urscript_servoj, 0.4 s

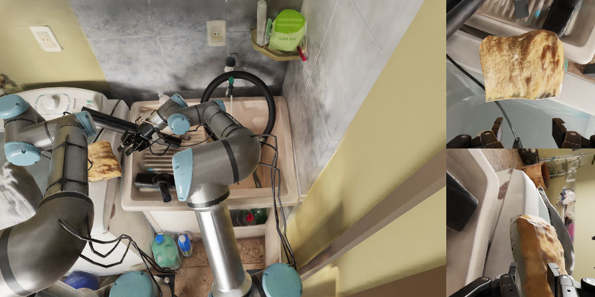R joints 107 -49 78 -100 -29 -21, 535 338 147, -41 79 -46, -20 41 89, 41. L joints 110 -85 102 -112 -93 -90, 460 507 223, 9 -2 -100, -94 -34 -8, 63. Camera -111 -31 1067, 57 -3 -82, -5 -100 0
servoj([1.8730, -0.8576, 1.3618, -1.7387, -0.5105, -0.3640]) # right
rq_move(137) # right
servoj([1.9267, -1.4797, 1.7764, -1.9469, -1.6224, -1.5624]) # left
rq_move(72) # left

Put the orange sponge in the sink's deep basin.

servoj([1.8594, -0.6394, 1.0767, -0.7968, -0.3033, -1.2287]) # right
rq_move(33) # right
servoj([1.9307, -1.5179, 1.6704, -1.8062, -1.6227, -1.5587]) # left
rq_move(73) # left
